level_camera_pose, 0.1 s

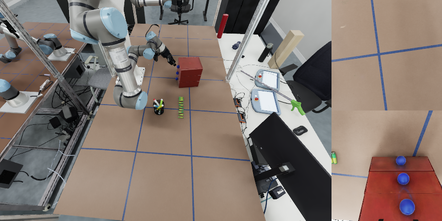R 74 771 1049, 62 79 5, -8 0 100, 44. L 167 720 1872, 13 99 2, -23 4 -97, 88. Camera 1009, 0 82 58, 100 0 0
R518693512562579505492500600044 L542680718513599502477504403088

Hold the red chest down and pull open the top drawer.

R517693519564577506491500600044
